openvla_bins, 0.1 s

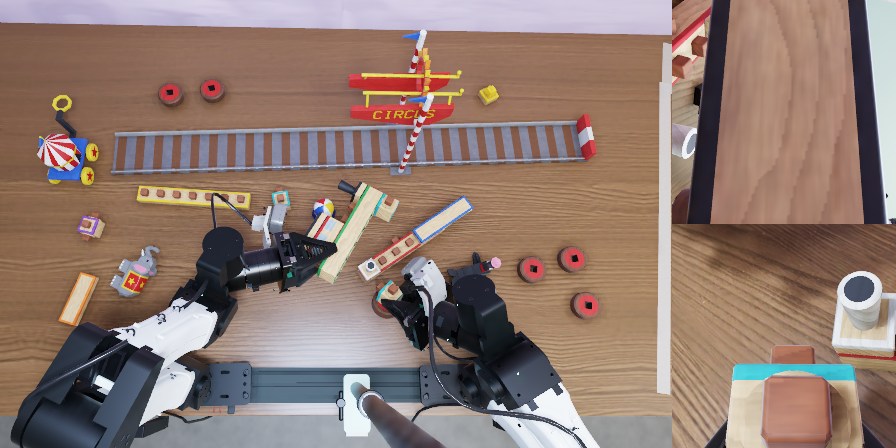R 97 127 800, -69 -22 69, 67 -54 50, 31. L -13 48 784, 94 -19 28, 15 -50 -85, 31. Camera 912, 2 -28 -96

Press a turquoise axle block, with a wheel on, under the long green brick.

125 126 127 129 126 124 0 128 128 128 128 128 128 0
